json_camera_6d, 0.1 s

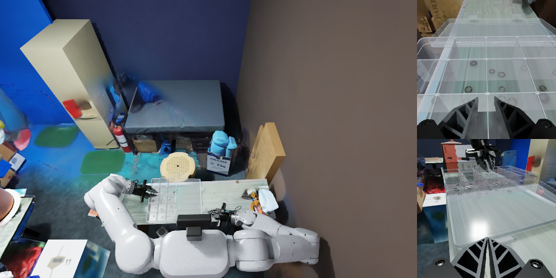R -1 438 1159, -91 -4 41, 31 -73 61, 0. L -331 350 1226, 79 34 51, 7 77 -63, 17. Camera 1220, 2 -64 -77
{"right": {"position": [-0.001, 0.438, 1.159], "rotation": [-0.274, -0.686, -0.674, 0.311, -0.726, 0.613], "gripper": 0.000}, "left": {"position": [-0.331, 0.350, 1.226], "rotation": [0.613, -0.531, -0.585, 0.071, 0.774, -0.629], "gripper": 0.017}}

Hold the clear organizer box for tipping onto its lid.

{"right": {"position": [-0.001, 0.438, 1.160], "rotation": [-0.274, -0.686, -0.674, 0.312, -0.727, 0.612], "gripper": 0.000}, "left": {"position": [-0.332, 0.352, 1.227], "rotation": [0.618, -0.529, -0.582, 0.067, 0.772, -0.632], "gripper": 0.016}}
